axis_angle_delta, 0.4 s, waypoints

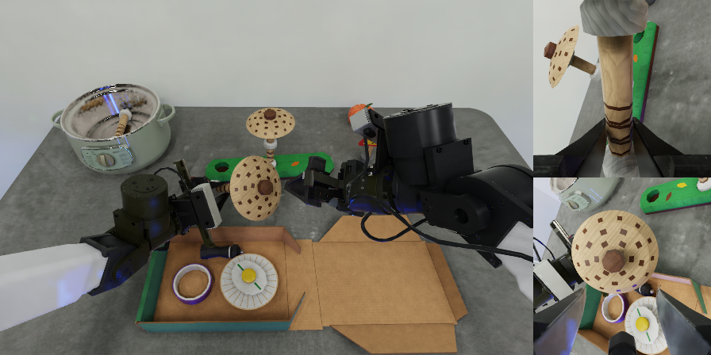R 349 -90 251, 46 66 -59, 26 -74 -63, 55. L 443 50 137, 75 -56 -35, -57 -27 -78, 19. Camera 73 -34 605, 65 0 -76, 0 -100 0

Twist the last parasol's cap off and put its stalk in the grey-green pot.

right position: 2.9 4.5 -2.5; rotation: -0.89 0.46 -0.04 2.9; gripper: 4.5
left position: 0.0 0.0 0.0; rotation: -0.56 -0.83 0.00 0.1; gripper: 0.0
